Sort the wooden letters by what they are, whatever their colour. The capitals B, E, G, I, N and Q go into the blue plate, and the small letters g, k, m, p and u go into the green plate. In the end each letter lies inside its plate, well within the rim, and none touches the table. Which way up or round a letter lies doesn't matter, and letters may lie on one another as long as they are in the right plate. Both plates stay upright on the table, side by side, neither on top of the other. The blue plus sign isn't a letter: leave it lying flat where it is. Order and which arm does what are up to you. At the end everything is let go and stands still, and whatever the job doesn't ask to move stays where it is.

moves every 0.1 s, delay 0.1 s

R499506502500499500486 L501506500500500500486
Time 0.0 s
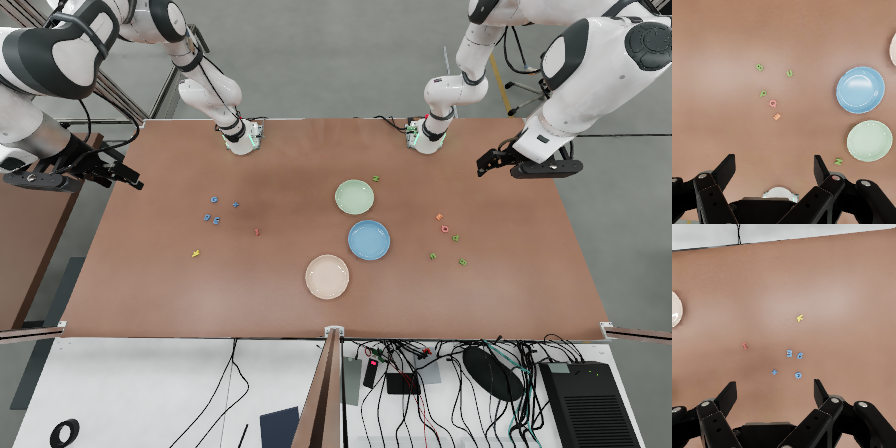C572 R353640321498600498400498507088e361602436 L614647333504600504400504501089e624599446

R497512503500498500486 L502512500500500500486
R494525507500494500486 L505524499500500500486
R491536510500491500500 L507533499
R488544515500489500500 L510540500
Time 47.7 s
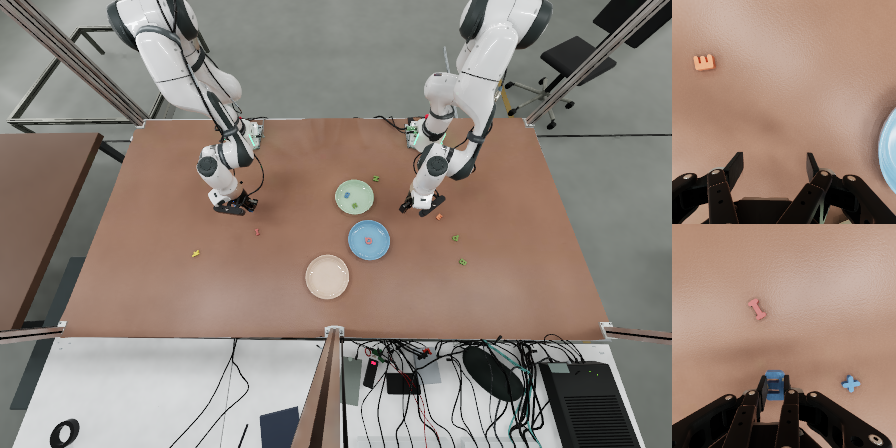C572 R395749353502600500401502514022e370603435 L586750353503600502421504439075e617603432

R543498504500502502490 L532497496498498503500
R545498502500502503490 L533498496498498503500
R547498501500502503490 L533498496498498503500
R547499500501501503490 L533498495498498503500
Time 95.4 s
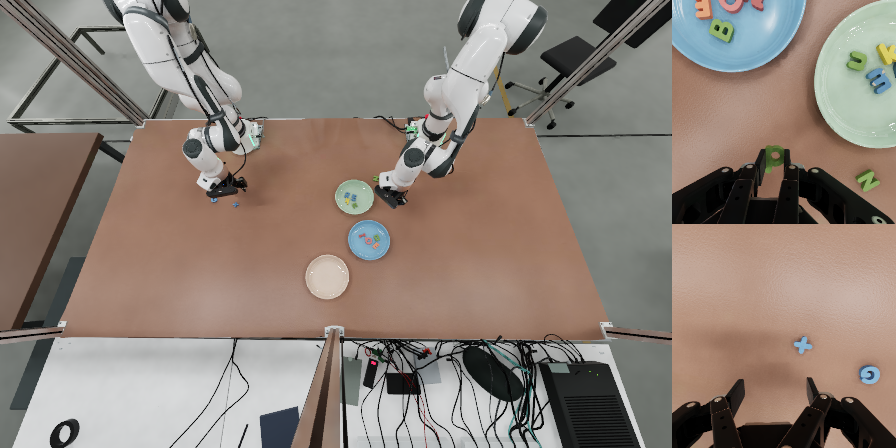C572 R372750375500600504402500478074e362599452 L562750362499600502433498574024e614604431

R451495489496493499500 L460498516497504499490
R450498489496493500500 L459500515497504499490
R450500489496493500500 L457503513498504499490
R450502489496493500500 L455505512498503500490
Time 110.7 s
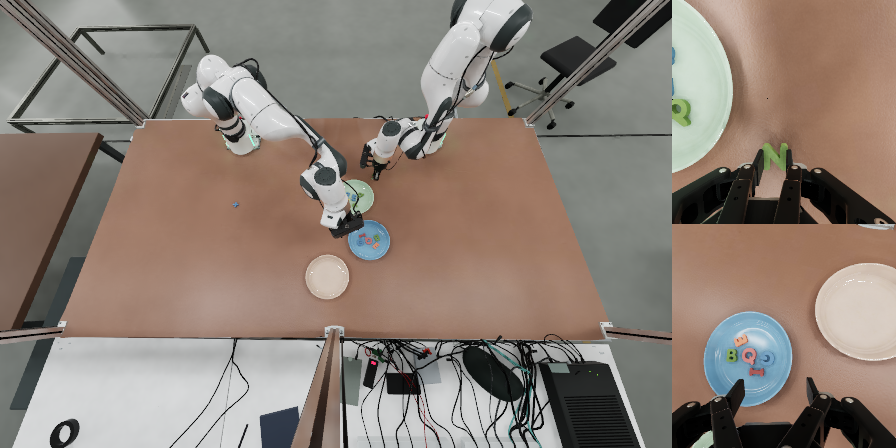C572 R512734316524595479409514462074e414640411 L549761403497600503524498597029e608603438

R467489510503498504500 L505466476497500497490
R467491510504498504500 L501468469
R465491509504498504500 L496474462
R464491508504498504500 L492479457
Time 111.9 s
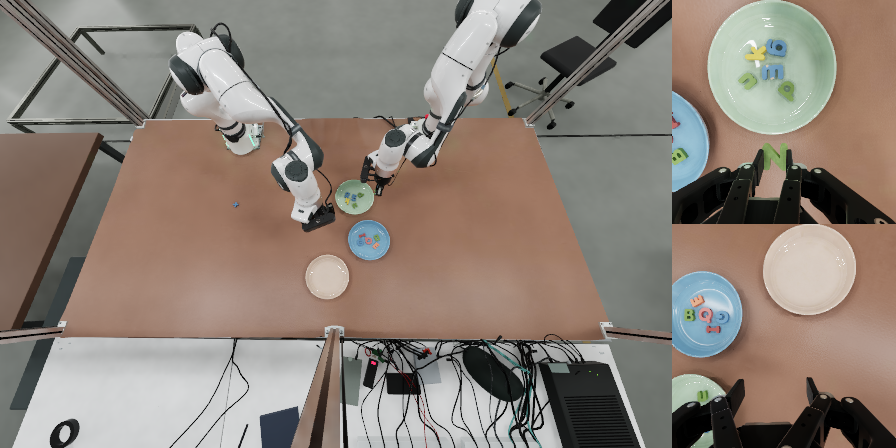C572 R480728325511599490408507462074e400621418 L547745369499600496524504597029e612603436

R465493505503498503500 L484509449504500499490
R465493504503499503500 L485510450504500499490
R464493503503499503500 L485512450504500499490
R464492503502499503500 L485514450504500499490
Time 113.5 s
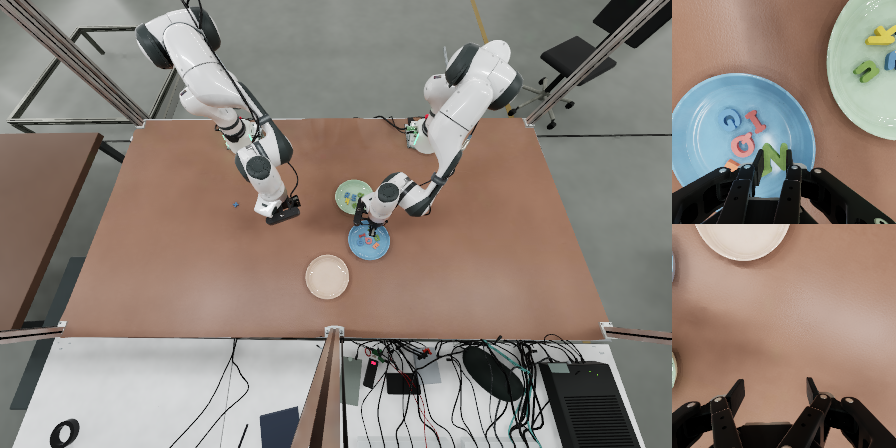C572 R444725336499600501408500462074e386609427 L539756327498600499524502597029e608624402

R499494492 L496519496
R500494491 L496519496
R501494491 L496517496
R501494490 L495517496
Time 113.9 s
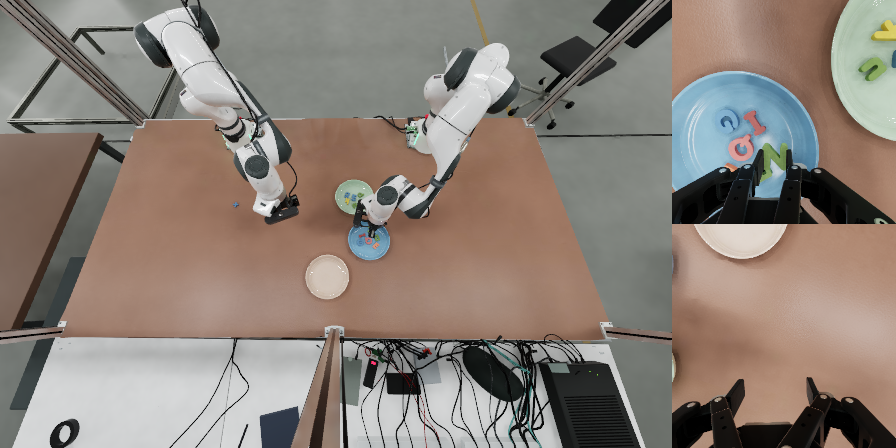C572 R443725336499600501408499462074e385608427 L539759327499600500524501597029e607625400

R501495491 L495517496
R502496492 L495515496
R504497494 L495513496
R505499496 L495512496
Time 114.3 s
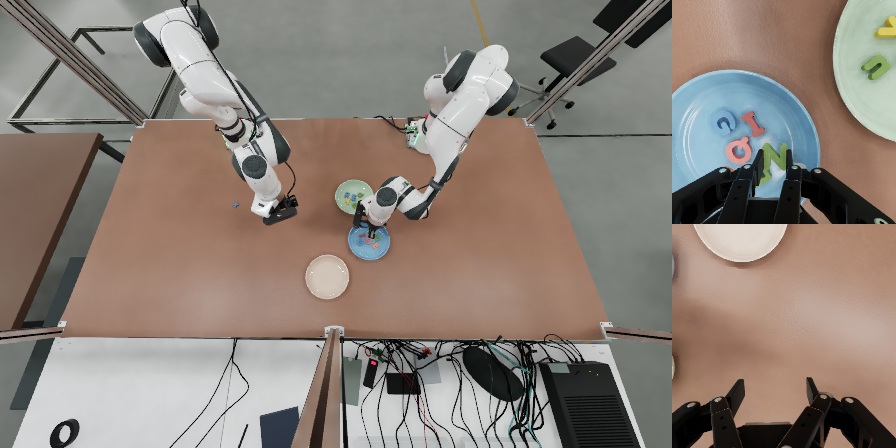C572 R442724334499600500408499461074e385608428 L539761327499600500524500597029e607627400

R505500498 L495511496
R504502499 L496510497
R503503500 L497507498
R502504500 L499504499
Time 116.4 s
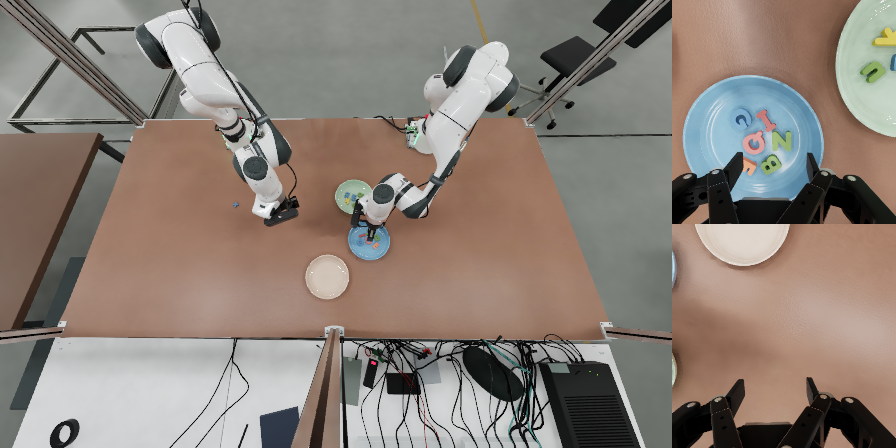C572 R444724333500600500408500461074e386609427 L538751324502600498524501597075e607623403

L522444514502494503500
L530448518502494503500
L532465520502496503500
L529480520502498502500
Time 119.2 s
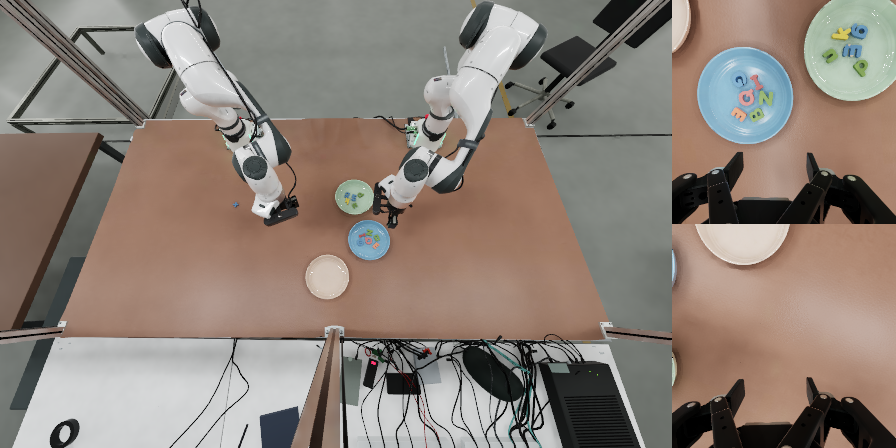C572 R443724334500600500408500461074e385609427 L555729332500600499514501599075e615608421

hold
hold
hold
hold
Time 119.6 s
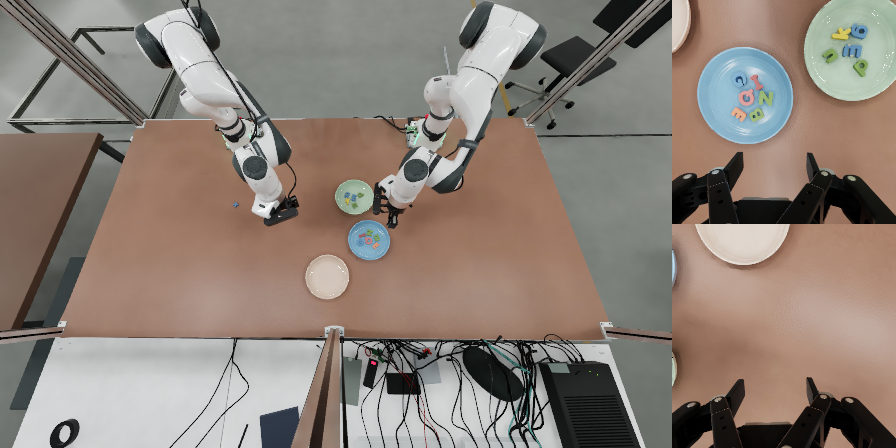C572 R443724334500600500408500461074e385609427 L555729332500600499514501599075e615608421

hold
hold
hold
hold
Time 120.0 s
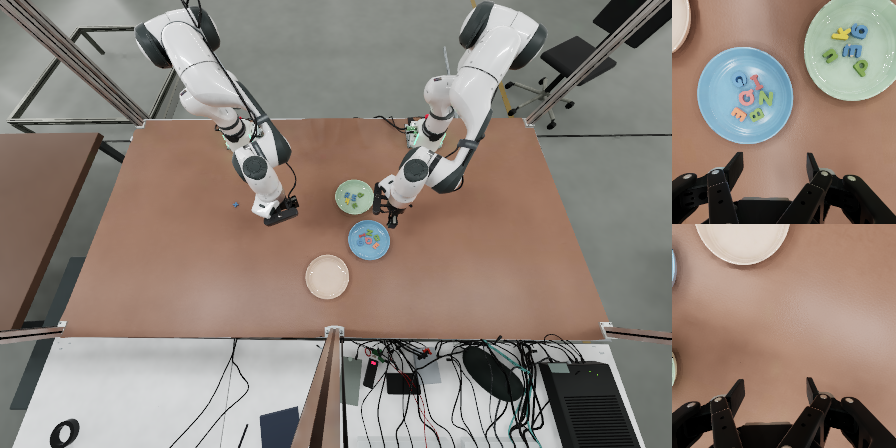C572 R443724334500600500408500461074e385609427 L555729332500600499514501599075e615608421

done
